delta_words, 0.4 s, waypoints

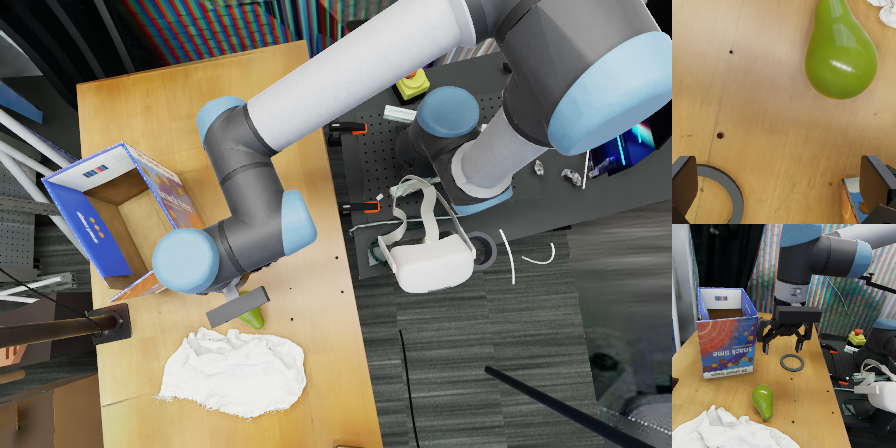R -175 737 35, 1 100 0, -90 1 -44, 84. Camera 899, 0 98 17, 100 0 0

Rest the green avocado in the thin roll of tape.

R left 36 up 53 near 67 ccw 14 open 1
